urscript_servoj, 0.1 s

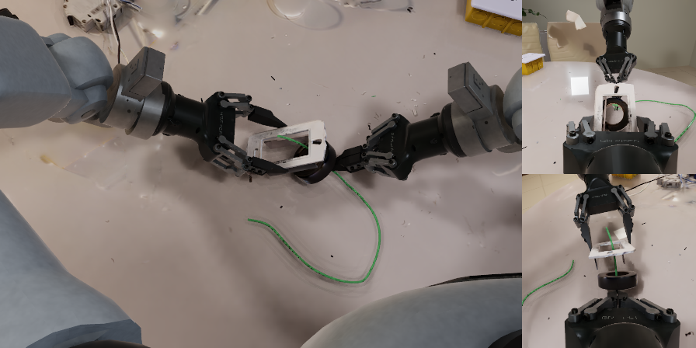R joints -149 -52 60 100 79 8 -15, 395 -62 32, 9 69 -72, 96 -26 -13, 2. L joints 168 51 -73 -75 -73 -38 41, 409 12 59, -11 -93 -35, -99 12 0, 65. Camera -17 204 868, 42 -17 -89, -8 -98 15
servoj([-2.5983, -0.9092, 1.0511, 1.7424, 1.3799, 0.1362, -0.2687]) # right
rq_move(250) # right
servoj([2.9352, 0.8849, -1.2827, -1.3114, -1.2780, -0.6690, 0.7220]) # left
rq_move(92) # left

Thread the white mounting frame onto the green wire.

rq_move(255) # right
servoj([2.9500, 0.8931, -1.2848, -1.2921, -1.2809, -0.6783, 0.7233]) # left
rq_move(195) # left
